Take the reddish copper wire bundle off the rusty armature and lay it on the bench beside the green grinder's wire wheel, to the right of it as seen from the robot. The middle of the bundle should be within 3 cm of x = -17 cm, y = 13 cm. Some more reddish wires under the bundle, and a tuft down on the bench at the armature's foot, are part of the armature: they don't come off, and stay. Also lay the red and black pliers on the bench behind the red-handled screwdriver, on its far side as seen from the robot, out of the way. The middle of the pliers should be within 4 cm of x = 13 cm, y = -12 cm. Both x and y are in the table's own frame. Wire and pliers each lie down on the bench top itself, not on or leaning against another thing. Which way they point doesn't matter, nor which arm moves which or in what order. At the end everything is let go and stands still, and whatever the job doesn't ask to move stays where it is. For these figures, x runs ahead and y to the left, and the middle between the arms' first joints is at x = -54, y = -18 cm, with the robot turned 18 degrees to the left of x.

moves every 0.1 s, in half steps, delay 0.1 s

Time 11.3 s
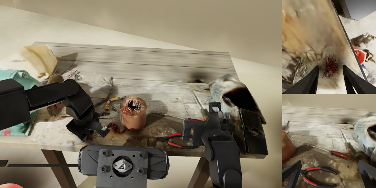C546 R552647364487544589599497516099e571667255 L455681367500600499448499414042e400597334

R506512508487470483495 L500442496
R504516508487472483495 L500420492
R510510507491482484500 L494434494
R508514508489478485500 L492438492
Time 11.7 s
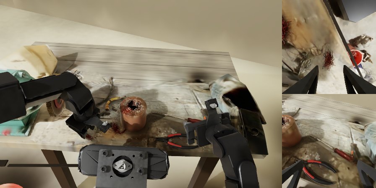C546 R550649364475551582593491534095e583663259 L456670366501600498448499414042e398591334

R502518506487470485500 L495432486
R516512509491484484500 L494444496
R516514509491484486500 L494470504
R500520504487472485500 L494494496
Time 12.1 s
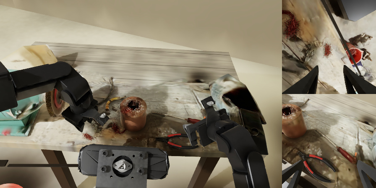C546 R547651364464558573585489552095e591657264 L456662366501600500448500415042e397586334

R512522507485470479495 L494498492
R517520511485470481495 L496498494
R512524509485470481500 L494498494
R514528509485470481500 L496498496
